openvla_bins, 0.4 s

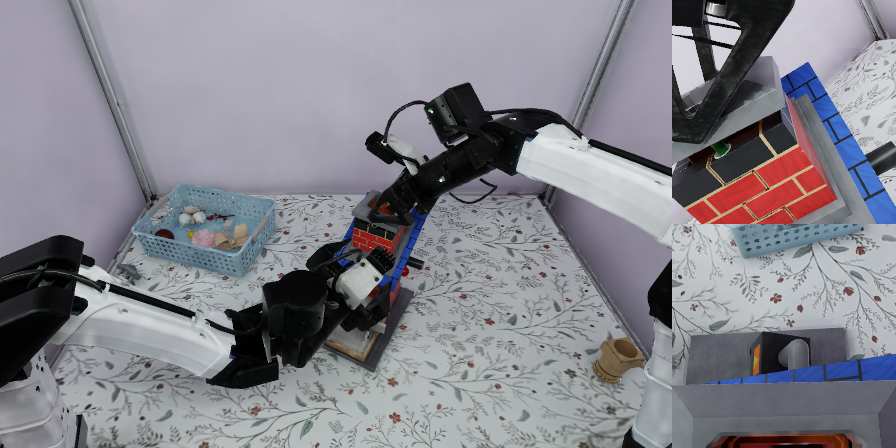R 87 -34 683, -65 36 67, 48 -50 72, 84. L 46 68 628, 56 -48 67, 69 73 -5, 93. Camera 678, -1 -77 -64

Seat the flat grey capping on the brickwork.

123 130 126 126 126 127 194 128 128 128 128 128 128 255
